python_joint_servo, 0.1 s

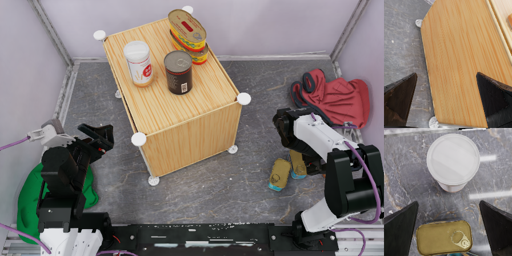R joints 10 89 55 -74 55 114, 223 -386 105, -3 -84 -54, -100 6 -2, 84. L joints 0 21 33 -23 -2 -35, 237 292 254, 98 4 -20, 15 -82 56, 84. Camera -156 1 961, 50 3 -86, 1 -100 -3
right.servo_j([0.182, 1.559, 0.957, -1.291, 0.961, 1.992])
right.gripper.move(0.084)
left.servo_j([-0.006, 0.365, 0.582, -0.404, -0.039, -0.607])
left.gripper.move(0.084)

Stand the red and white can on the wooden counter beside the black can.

right.servo_j([0.167, 1.557, 0.947, -1.317, 1.001, 1.988])
